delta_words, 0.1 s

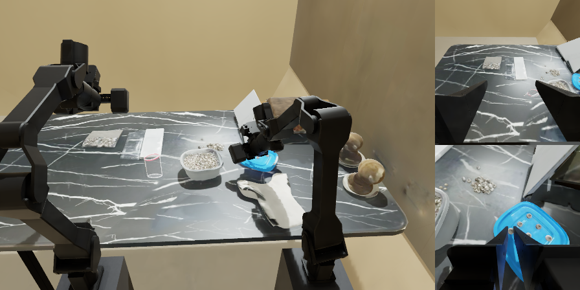R 110 639 856, -27 78 57, 91 1 42, 7. L -327 397 749, -5 66 75, 100 1 5, 86. Camera 675, 0 57 82, 100 0 0

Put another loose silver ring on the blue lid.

R down 9 near 1 tipaway 0 close 4 L right 0
